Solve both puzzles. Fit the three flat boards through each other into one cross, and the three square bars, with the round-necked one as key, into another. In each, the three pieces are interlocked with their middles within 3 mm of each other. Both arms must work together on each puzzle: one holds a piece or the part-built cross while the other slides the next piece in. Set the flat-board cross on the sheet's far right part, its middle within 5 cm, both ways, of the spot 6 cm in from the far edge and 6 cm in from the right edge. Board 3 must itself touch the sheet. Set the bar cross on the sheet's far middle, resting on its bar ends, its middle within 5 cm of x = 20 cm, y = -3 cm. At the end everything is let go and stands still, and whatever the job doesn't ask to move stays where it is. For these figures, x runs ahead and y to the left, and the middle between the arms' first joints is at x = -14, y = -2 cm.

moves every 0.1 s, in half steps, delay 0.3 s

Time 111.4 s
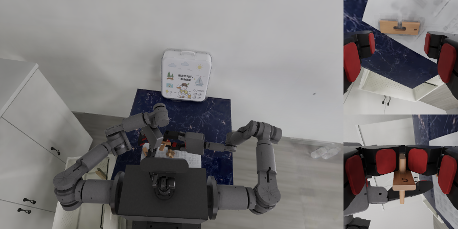C557 R488798393404518524517598494001e606711365 L459820380473595486544499410106e428729369

R509496502575486481499 Le509510495
R507496501575488481499e484496500
R508498499575488481499e483498502
R507498501575486481499
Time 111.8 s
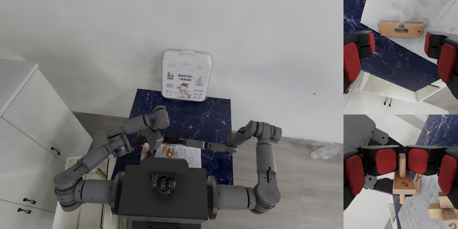C557 R490798394405517525529579555001e605711365 L458822381473595486545500411106e428733368

R506500499575486481499
R505502497575488481499
R507502498575488481499
R507502498575488481499
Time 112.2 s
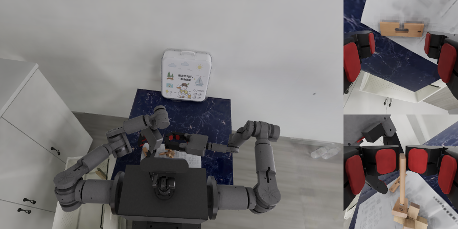C557 R492797394405517526530532590001e603711365 L458822380473595486545499411106e428733368

R505500497575488481499
R505500497575488481499
R504502498575488481499
R504502498573488480499
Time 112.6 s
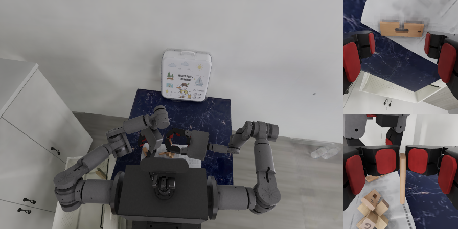C557 R493797393405516527524482595001e601712365 L458822380473595486545499411106e428733368

R504500498575490481499
R506500499575490481499
R504502498575490481499e480512499
R504502498575488481499e477512499
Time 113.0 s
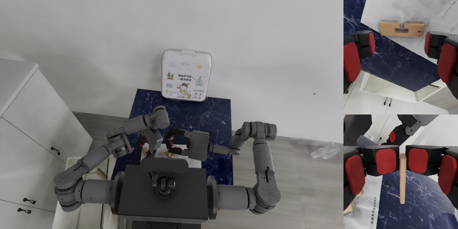C557 R494797393405514527510431572001e599713365 L458822380473595486545499411106e428733368

R501502496575490481499
R501502496575492481499
R502502494575492481499
R504504495576490480499
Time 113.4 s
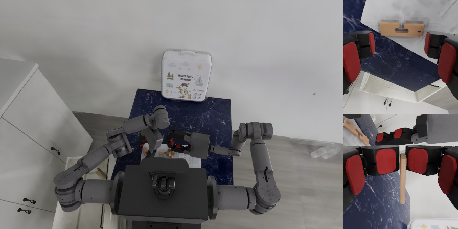C557 R495798393405512528494403524001e596716365 L458822380473595486545499411106e428733368

R504504495576490480499
R501502496575492481499
R499504494575492481499
R501504493575494481499
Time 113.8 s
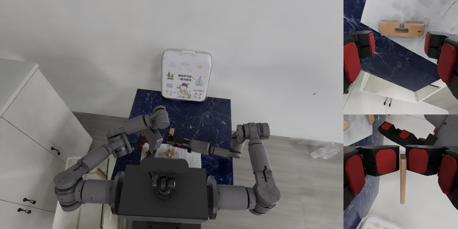C557 R496798391405511528480407468001e593719365 L458822380473595486545499411106e428733368

R502504494575494481499
R501506496575494481499
R499506494576494483499
R499504492576494483499e463534488
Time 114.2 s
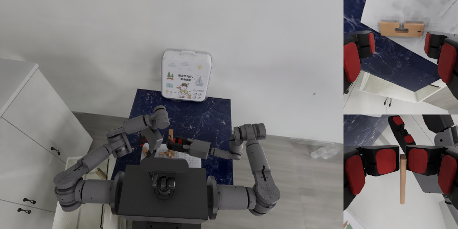C557 R496799390405508529472442423001e590723364 L458822380473595486545499411106e428733368

R501504493558496486499e424538476
R499504494542496490499
R498502496522498495499
hold
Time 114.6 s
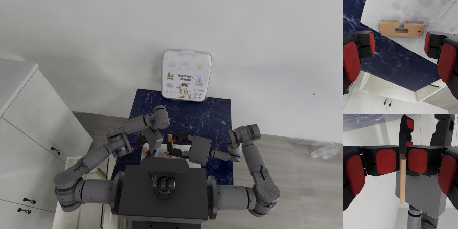C557 R497800389404505529471496404001e582730362 L458822380473595486545499411106e428733368

hold
hold
hold
R510500503496500499499
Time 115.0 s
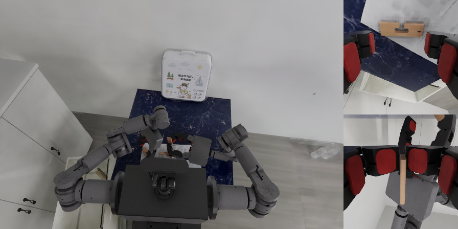C557 R496800389404504529471502404001e575733359 L458822380473595486545499411106e428733368

R522498505
R536496504490500500499 L502496501
R545496499486498499499 L500492503
R555496496481498498499e512490505 L502486501500502497500
R562496497480498496499e515490504 L502482501501504493500
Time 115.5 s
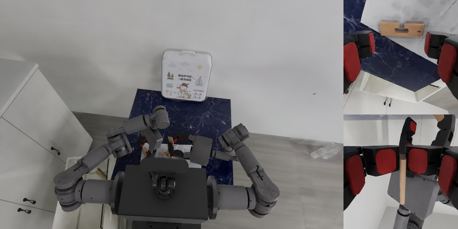C557 R500800389404506528471498404001e577732360 L458822380474595486545499410106e428733368

R564494498480496496499 L514482499500514482500
R564492498478496498499 L524482496496520473500
R558494496481498498499 L534486494497526463500
R549496497484498497499 L542490496500530456500
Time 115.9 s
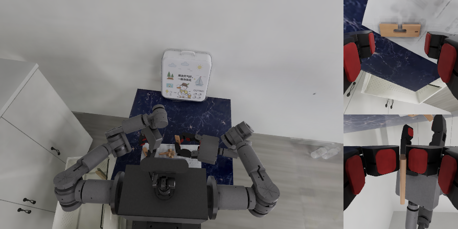C557 R512799388404512525473485405001e581730361 L461818381479597488539497408106e424734369

R535498498488498498499 L544492494504534454500
R524498499491498498499 L544492494507534454500
R511498499 L542494496508532455500
L541494498511532455500
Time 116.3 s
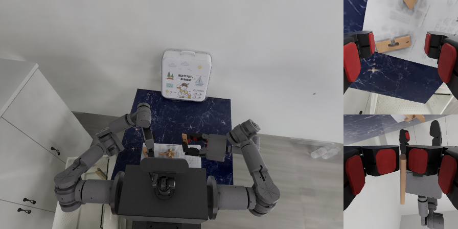C557 R523798388404516521475474407001e587727363 L471815379511599490511489401106e407744370

Re513494503 L537494497513528462500
Re515492504 L531496497512524466500
L523498498509516476500
L514500499506510484500
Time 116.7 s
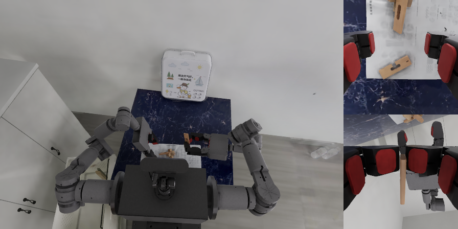C557 R524798387404517520475472407001e588726363 L479813378535593492489496401106e394754366

L508500499504504493500
Le489496501
Le493492505
hold
